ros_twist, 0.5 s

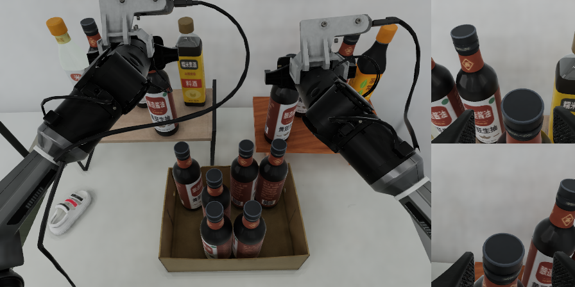R 439 -140 385, 94 -1 -34, 2 -100 7, 50. L 452 160 412, 91 15 -39, 14 -99 -5, 51. Camera -1 -3 708, 61 4 -79, 2 -100 -4

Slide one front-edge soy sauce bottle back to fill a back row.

right_twist: {linear: {x: 0.019, y: -0.006, z: -0.042}, angular: {x: 0.19, y: 0.03, z: 0.53}}
right_gripper: {position: 0.051}
left_twist: {linear: {x: 0.057, y: -0.010, z: -0.082}, angular: {x: -0.10, y: -0.08, z: -0.39}}
left_gripper: {position: 0.050}
